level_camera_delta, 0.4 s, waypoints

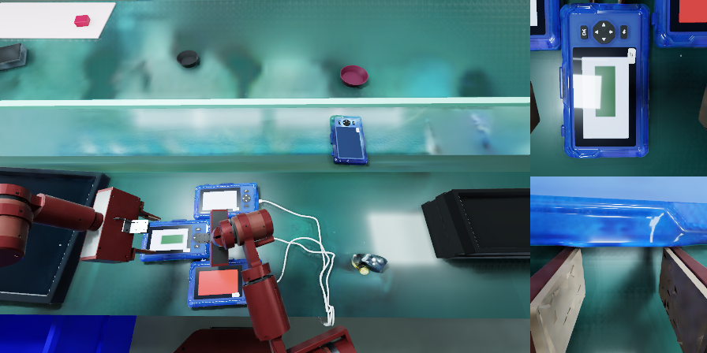R -165 745 147, -28 95 16, -6 -18 98, 32. L -290 587 125, 34 94 2, 5 0 -100, 74. Camera 767, -1 90 43, 100 2 0

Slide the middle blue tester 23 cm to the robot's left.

R476500498502501505498 L501503500500500500500
